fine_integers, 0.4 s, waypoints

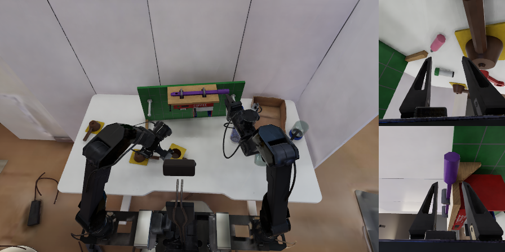R 480 -175 258, 94 35 1, 2 -1 -100, 34. L 342 170 69, 44 21 -88, -80 54 -27, 42. Camera -170 -31 992, 57 2 -82, 3 -100 0
47954,-17541,25826,-13544,9266,-9608,3436,34177,17009,6866,-13029,22936,-448,4223

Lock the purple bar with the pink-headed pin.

47994,-17458,25835,-13615,9232,-9580,3532,36808,17845,7449,-8220,27396,1186,4318
